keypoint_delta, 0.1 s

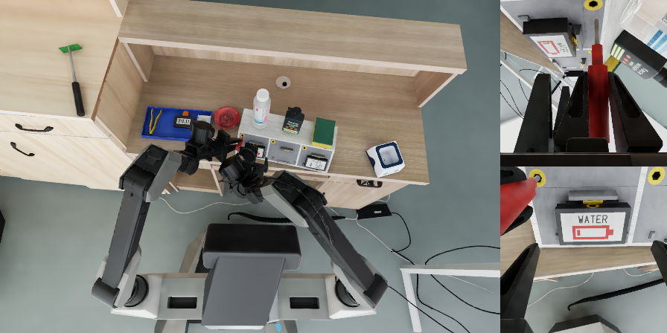R 20 938 364, 17 57 81, 98 0 -21, 93. L -26 903 404, 76 51 41, 19 -77 61, 16. Camera 1018, 1 94 33, 100 -1 0

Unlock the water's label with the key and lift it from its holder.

R500500500496500501504500499 L498503505496513491501488510
